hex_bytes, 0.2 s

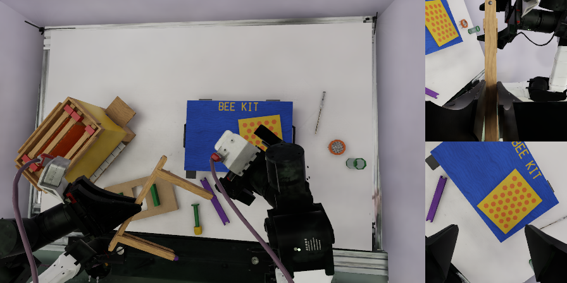R 4 613 -12, -48 77 43, 61 -6 79, 90. L -223 508 -91, 86 22 45, 39 -87 -31, 14. Camera 896, -13 99 5, 99 13 0

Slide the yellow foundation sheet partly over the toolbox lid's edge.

78185591F8947417571DA7FB7F880180A7FA7FFFFF
